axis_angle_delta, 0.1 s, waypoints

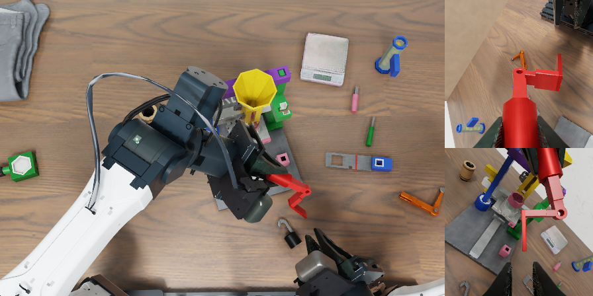R 105 -103 262, 87 37 -32, 49 -66 57, 16. L 196 -43 298, -13 -85 -51, -58 48 -65, 22. Camera 22 38 925, 33 0 -95, 0 -100 0

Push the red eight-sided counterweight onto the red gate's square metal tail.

right position: 0.0 0.0 0.4; rotation: 0.80 0.37 0.47 1.5; gripper: 1.6
left rotation: -0.68 -0.66 0.34 0.6; gripper: 0.0
